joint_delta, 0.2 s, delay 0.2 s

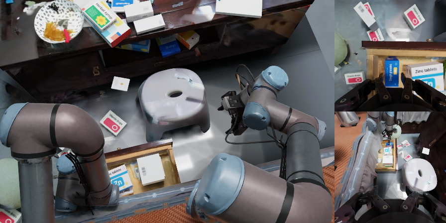R joints 51 -90 133 -115 -75 50, 362 -287 512, -7 38 -92, 100 0 -7, 88. L joints 75 -29 142 -197 -92 -194, 317 296 202, -10 0 -99, 0 -100 0, 59. Camera 67 2 1695, 31 -8 -95, -24 -97 0

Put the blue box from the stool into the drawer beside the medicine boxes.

L514215518768501514529
